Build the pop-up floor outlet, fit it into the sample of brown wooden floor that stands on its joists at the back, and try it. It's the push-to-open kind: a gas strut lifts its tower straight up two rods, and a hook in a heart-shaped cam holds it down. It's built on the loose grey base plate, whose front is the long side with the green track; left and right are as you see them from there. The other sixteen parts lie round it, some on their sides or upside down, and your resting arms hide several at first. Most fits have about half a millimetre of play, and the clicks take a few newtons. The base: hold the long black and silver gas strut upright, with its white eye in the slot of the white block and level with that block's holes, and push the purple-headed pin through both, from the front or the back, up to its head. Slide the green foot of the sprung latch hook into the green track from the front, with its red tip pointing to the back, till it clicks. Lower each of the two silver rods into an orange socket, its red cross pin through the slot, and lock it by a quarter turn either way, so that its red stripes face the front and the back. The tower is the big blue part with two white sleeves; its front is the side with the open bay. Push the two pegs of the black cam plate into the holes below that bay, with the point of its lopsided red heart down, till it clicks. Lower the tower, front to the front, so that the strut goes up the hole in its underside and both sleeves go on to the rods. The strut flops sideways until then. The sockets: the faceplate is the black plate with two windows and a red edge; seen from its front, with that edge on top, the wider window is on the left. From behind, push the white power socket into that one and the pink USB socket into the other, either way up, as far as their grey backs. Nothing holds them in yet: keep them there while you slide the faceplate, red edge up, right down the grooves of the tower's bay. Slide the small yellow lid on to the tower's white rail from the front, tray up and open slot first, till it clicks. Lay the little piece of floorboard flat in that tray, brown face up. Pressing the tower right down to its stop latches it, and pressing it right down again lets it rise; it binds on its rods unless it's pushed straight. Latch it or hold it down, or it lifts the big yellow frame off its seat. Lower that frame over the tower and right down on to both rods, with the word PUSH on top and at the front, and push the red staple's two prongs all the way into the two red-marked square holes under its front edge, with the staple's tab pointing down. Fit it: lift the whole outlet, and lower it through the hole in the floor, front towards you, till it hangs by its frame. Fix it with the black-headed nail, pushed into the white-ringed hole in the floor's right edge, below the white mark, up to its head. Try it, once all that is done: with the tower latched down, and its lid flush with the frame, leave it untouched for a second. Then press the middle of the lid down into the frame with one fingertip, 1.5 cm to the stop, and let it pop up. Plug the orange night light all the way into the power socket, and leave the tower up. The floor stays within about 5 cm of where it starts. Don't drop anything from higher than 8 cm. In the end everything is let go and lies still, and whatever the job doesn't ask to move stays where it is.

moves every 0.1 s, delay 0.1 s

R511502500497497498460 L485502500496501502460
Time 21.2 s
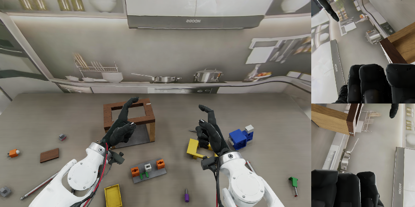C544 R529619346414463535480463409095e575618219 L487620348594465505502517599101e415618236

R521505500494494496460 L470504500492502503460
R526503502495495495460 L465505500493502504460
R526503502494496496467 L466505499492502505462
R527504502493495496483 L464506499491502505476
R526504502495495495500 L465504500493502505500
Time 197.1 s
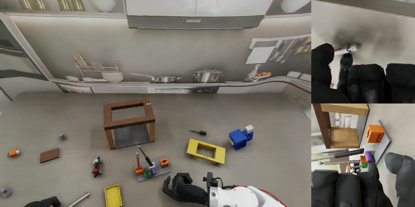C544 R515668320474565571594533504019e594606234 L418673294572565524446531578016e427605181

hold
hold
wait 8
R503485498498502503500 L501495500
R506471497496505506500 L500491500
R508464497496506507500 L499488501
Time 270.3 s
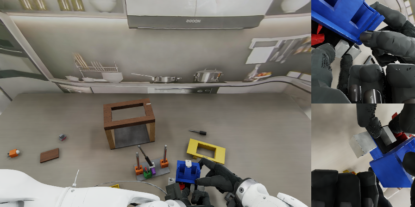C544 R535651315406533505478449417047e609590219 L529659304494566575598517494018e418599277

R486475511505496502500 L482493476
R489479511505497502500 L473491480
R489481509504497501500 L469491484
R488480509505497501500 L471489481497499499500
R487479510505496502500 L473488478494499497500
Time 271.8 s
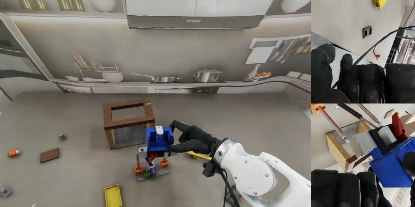C544 R509617329404527489506480402047e602598234 L520646269511595531599487505018e399599262

R478480508509494500500 L509488492485494489500
R478483507509493500500 L507487496486494489500
R478486507508493500500 L507487498487494488500
R481494506508494499500 L505487501487493488500
R484500505507495499500 L503488504487493489500
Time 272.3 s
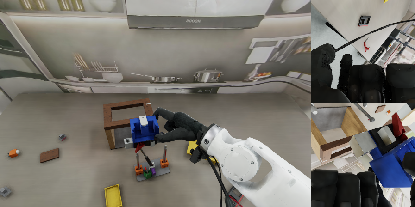C544 R498609332407531482517496402047e597602242 L525639266530595507593469521018e397600257

R491510503503498500500 L500489508488492489500
R497515502 L499489511488492488500
R500512500 L496490513488491488500
R500505500 L494490516489490488500
L491492519490490488500
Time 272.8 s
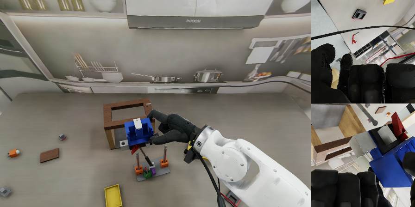C544 R496614333407531481519498402047e594603243 L524632271551586492580457542018e393599252

L489493522490490489500
L485495525490489489500
L483495527491488488500
L479498529492488489500
L477500530493488490500
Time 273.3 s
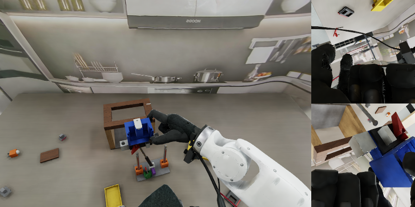C544 R496614333407531481519498402047e594603243 L517629283570570489559451564018e388597246

L484502521496492494500
L484504520497493495500
L481502525496491493500
L479505527496490494500
L487503516498494497500
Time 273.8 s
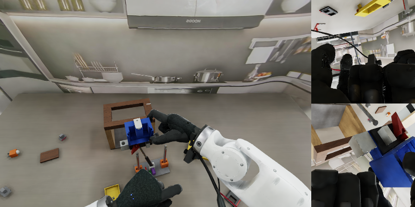C544 R496614333407531481519498402047e594603243 L508629294580560496541450576018e386596243

L489503513498496498500
L489501515498495497500
L488502515499495497500
L491502511499496497500
L492502510499497498500
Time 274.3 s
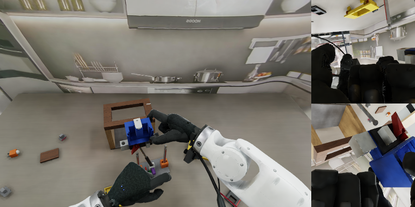C544 R496614333407531481519498402047e594603243 L503631300583556500533451580018e386596242

L494501508499497498500
L494500508
L495501507499498499500
L495500508499497499500e501503495
L495500507500498498500
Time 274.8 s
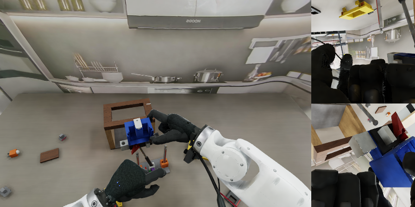C544 R496614333407531481519498402047e594603243 L500631303584554502529452583018e385596241

L498500504
L499500502
L500499501
L500499502
L500499502
L500498502
L501498501
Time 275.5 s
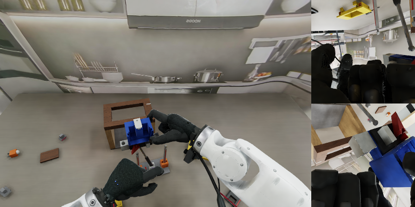C544 R496614333407531481519498402047e594604244 L500631304585553502528451583018e386597240

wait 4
R498505501500499500500
R495510501500498501500
R497513501
R500514501
R504513501
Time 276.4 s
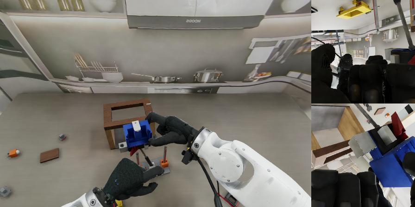C544 R494618334407530480521499402047e593604244 L500631304585553503528451583018e386597240

R505513501
R509509502
R512505503
R515503504
R516503505
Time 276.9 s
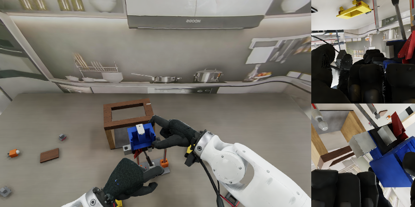C544 R499621335407530479521498402047e594604243 L500631304585553503528451583018e386597240

R510502503
R508502503
R509502503
R510503504
R507502502
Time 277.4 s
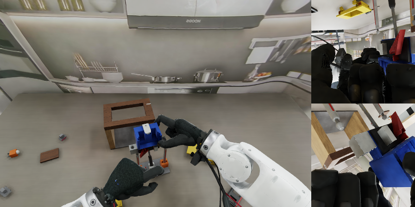C544 R503623336407530479521498402047e595603243 L500631304585553503528451583018e386597240

R505504501
R505506502
R505507502
R503505501
R501503500
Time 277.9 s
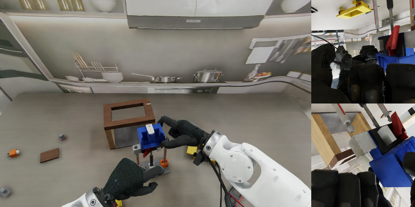C544 R504625337407530480521498402047e595603243 L500631304585553503528451583018e386597240

hold
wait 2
R500503499
R500505499
R500507499
R500507500
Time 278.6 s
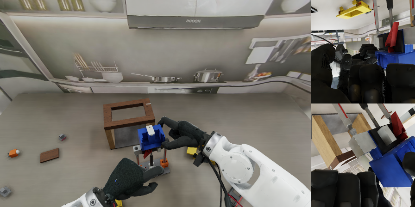C544 R504626337407530480521499402047e595603243 L500631304585553503528451583018e386597240

R500507500
R500506500
R500504500
hold
hold
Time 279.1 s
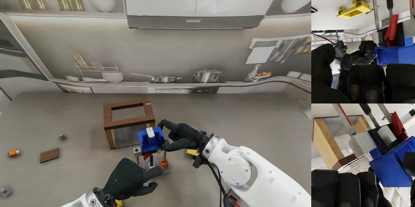C544 R505629337407530480521498402047e594604243 L500631304585553503528451583018e386597240

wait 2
R500504500
R500508500
R500510500
R500510500500499501500
R500509500
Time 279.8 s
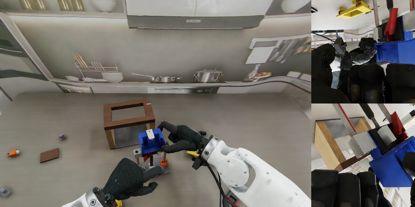C544 R504632337407530479522499402047e593605243 L500631304585553503528451583018e386597240

R501509500
R501506500
R500506500
R500507500
R500506500
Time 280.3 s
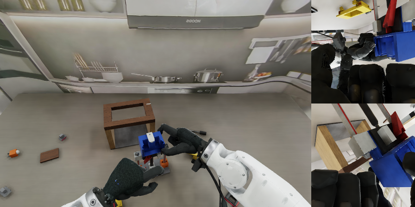C544 R504635337407530479522499402047e592606243 L500631304585553503528451583018e386597240

R500504500
hold
hold
hold
R500500500500500500523
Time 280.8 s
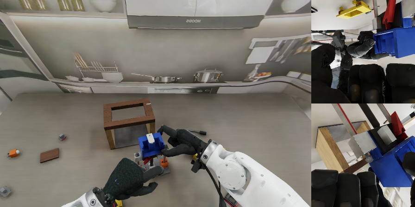C544 R504636337407530479522499402051e591606243 L500631304585553503528451583018e386597240

R500500500500500500523
R500500500500500500511
hold
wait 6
R507500502
R512500504
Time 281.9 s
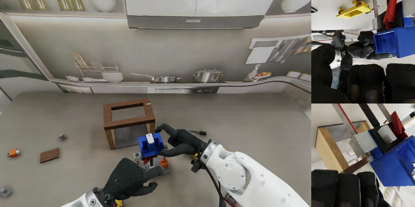C544 R505636336407529478522499403066e591606243 L500631304585553503528451583018e386597240

R515501505
R510500504
R508500503
R508500503
R510500504
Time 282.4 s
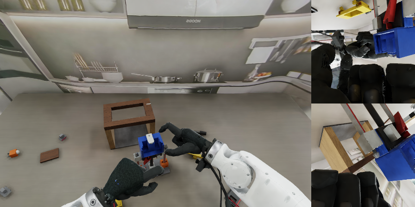C544 R509636338407529478522499402066e593605243 L500631304585553503528451583018e386597240

R510499504
R510499504
R508500503
R505500502
R503500502
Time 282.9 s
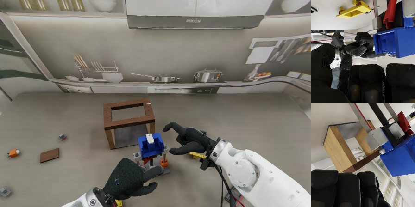C544 R512636339407529479522499402066e594604243 L500631304585553503528451583018e386597240

R502499502
R502499501
hold
hold
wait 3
R505503498502499496489 L490503506498496500500
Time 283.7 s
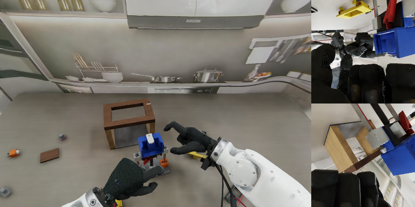C544 R513636339407529479522499402066e594603243 L500631304585553503528451583018e385596239

R511506495504497493489 L480506512496493500500
R513506493504497493500 L475508514495492501500
R512506493504497493500 L474509515495492501500
R513508491504497492500 L472510516494491501500
R515509491505497492500 L469511517494490501500
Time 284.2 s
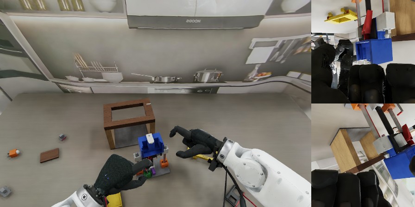C544 R519639336413544478526503404056e598601242 L489634312584553510515459590018e383594238

R515509490505496491500 L468511518494489501500
R510507493503497494500 L478508512497493501500
R510506493503497494500 L478508511497493501500
R513509491504496492500 L472510515494491500500
R515509490505496491500 L468511518494490501500
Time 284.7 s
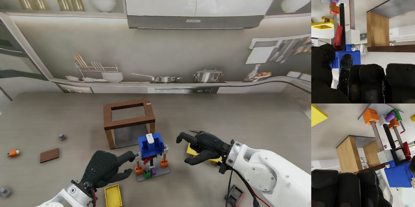C544 R527643333421557477533507406056e602597240 L476638320582554518501467594018e381591236

R509506492503498495500 L478507513496493501500
R509506492503498495500 L478507512496493501500
R513509491504496492500 L472509516495491500500
R516510490505496491500 L468511518494490501500
R510506493503498494500 L478508512496493501500
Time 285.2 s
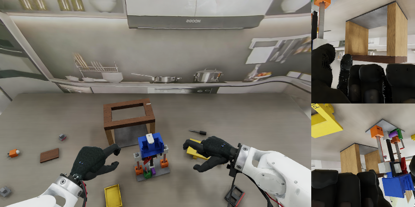C544 R534646329431570478539510409056e606593238 L463642328579556526486476596018e380589235

R509507492503498494500 L478507512497493501500
R512508491504496492500 L472509516495491501500
R516510490504496491500 L468510519494490501500
R510506493503497494500 L478506513496493500500
R509507492503498494500 L478505513497493501500
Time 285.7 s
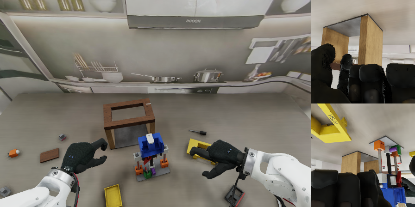C544 R540649326442579480545511411056e609589235 L452645335575559532473483595018e379588235

R512508491505497492500 L472508516495491501500
R516510489505496491500 L468509520494490501500
R510507492502497495500 L478505514497493500500
R509507492502498495500 L479504514497493500500
R513509491504497492500 L474507516495491500500
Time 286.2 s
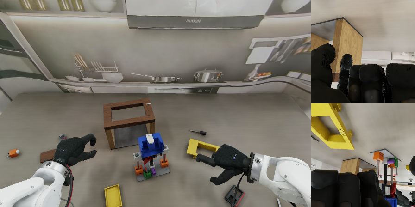C544 R546652323453587485550512414056e612585233 L440649342570562536460492591018e379589236

R516510489505496491500 L469507520495490501500
R509507492503497494500 L479504514497493500500
R509507492503497494500 L479504515497493500500
R513508491504497492500 L474508517495491500500
R516510489504497491500 L469508521495489500500
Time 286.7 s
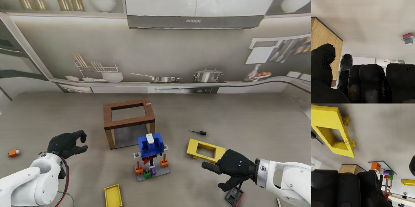C544 R554656319468594490557511418056e614581231 L427653350563566541446499584018e381590239

R509507491503497495500 L480504514497493500500
R509507491503497495500 L480504514496493500500
R514509491504497492500 L473507517495491500500
R516510489504496491500 L468506521495489500500e508509510
R509507491503497494500 L479504515497493500500
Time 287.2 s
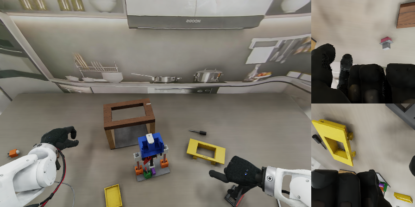C544 R561660316481598497563510423056e616576229 L414657358556570544434507574018e383592243

R509507492503498494500 L480504515497493500500
R512509490504497492500 L474507517495491500500
R515510489504497492500 L471506520495490500500
R509507491502497495500 L480504514497493500500
R508506492501498495500 L484503512497494500500
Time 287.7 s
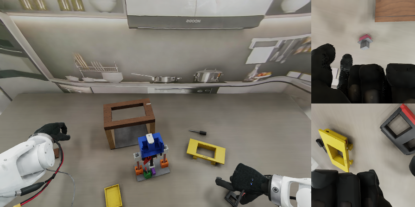C544 R567663312493600503567507426056e617573228 L402660366550573547424511564018e387594248

R508506493502498495500 L485505510497494500500
R507506493502498496500 L485503510498495500500
R505505494502498497500 L488504508498496500500
R504504495501498497500 L490503507498497501500
R503504495 L493503505498498501500
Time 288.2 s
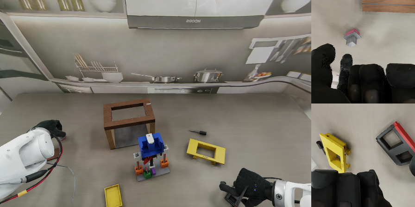C544 R570664311500600508570505429056e618571227 L396662370546575547419514557018e389595253

R503504496501499498500 L493502504499498500500
R503504496 L493502504499498500500
R503504495500499498500 L494502504498498500500
R504503496500499498500 L494502505499498500500
R502502497 L496501503
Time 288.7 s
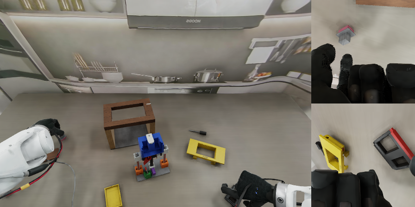C544 R572665310503600509571504430056e618570227 L393663372545576547417516553018e390595255

R501502497 L498501501
R500502498
R500502498
R499502498
R499502498
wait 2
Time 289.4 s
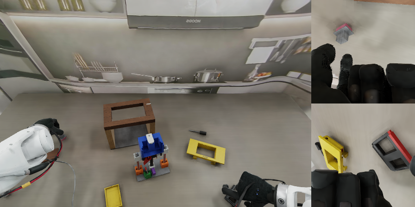C544 R572666309504600509571504430056e618571227 L392663372544576547417516553018e392596256

hold
R499506499 L501506501499499500500
R498511500 L502511502499498500500
R498509500 L503509501
R499507501 L502508500
R500506501 L500508500500499501500
R500507501 L501508500
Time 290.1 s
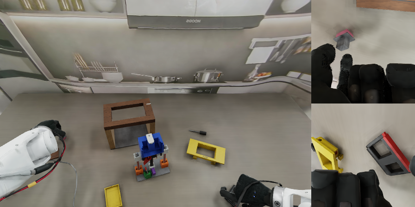C544 R571670309504600509571503430056e617574227 L393667373543577548416516552018e394597258

R500506502500501500500 L502508500
R500506502 L501507500
R500506501 L501508500
R500506501 L501505500
R500506501 L500502500
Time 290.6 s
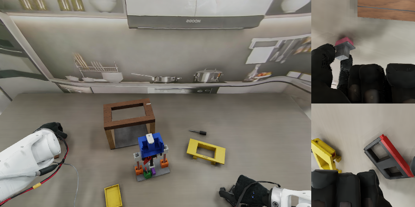C544 R571672309503600509571504430057e616575227 L394671373543577548416516551018e396599258

R500506501
R500506501
R500506501
R500506501
R500506501
R500506501
R500506501
R500506501
R500506501
R500506501
R500506501
R500506501
R500504501500501499493 L500500500500499500493
R500502501500501499493 L500500500500499500493
R501501500500501499487 L501500500500500499492
R500500500500500500487 L500500500500500499493
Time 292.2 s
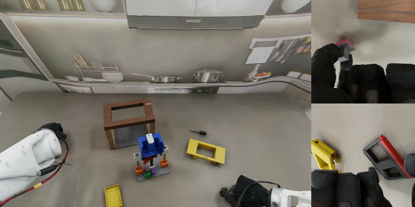C544 R572672309504600509571503429044e616575227 L394671373543577548415515551009e396599259

R500500500500500500490 L500501499500499500495
R500499500500500500495 L499501499500499500495
R500499500500500500495 L501501499500500500495
R500499500500500500495
R501500500500500500505
R501500500
hold
R500492500 L500493500
R500485500 L500485500
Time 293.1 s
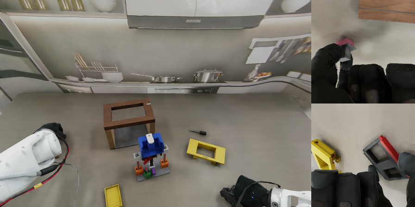C544 R572671309504600508571503429040e617574227 L394670372543577548415516551009e395599258

R500481501 L498480501
R500481501 L498479501
R499488501 L498486501
R499496501 L498493502
L498497502
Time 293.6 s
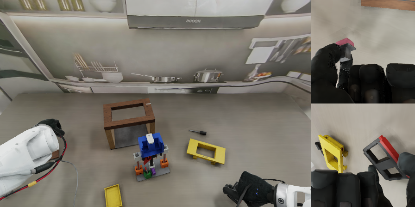C544 R571665309504600508571503429040e618569227 L394664372543577548415516551009e393596257

L498498502
L498498501
L498498501
L499498501
L499498501
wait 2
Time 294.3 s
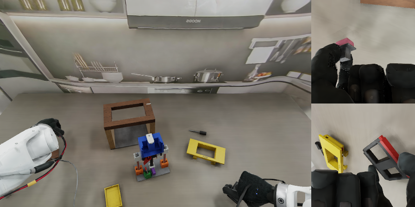C544 R572665309504600508571503429040e618569227 L394663373543577548415515551009e391596255

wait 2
R495494500494501502500 L509493490503504499494
R490487501487502504500 L518487480505508498494
R490485505490502504500 L516492478504508499494
R490484506491502504500 L516492477504508499494
R488484502488502504500 L519489475505509498494
R489485505491502504500 L516492478504507499494
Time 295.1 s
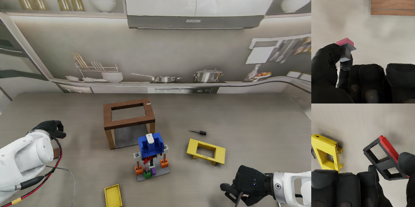C544 R567659308496599484568491427040e618570229 L403656364552570549424512564009e385593246

R486484505490502504500 L516492478504507499494
R482482503487502504500 L521488477505508498494
R485483505491501504500 L517491479504507499494
R481482505491502504500 L518491480504506498494
R476480504487503504500 L521487479506507497494
